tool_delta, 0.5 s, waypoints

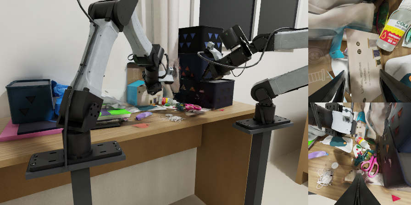R 202 95 839, -60 53 60, 71 -1 71, 0. L -11 160 981, -2 60 80, 28 77 -57, 57. Camera 251, 0 23 97, 100 0 0

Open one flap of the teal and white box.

R500500500500500500500 L506504520499499501499
